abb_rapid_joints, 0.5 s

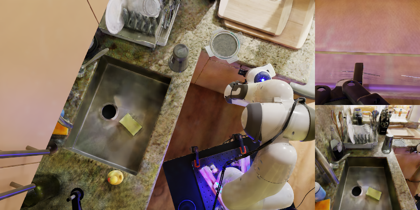R joints -13 35 -12 -135 8 191 5, 502 -292 67, 27 -28 -92, 61 79 -6, 72. Camera 274 299 1387, 16 -4 -99, -28 -96 0
MoveAbsJ [-13.3,35.4,-12.4,-134.8,8.4,190.6,4.9], vmax, fine, tool0;
g_MoveTo 72.4;

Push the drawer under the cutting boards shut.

MoveAbsJ [-13.4,38.0,-12.9,-130.6,8.6,189.2,5.2], vmax, fine, tool0;
g_MoveTo 71.8;
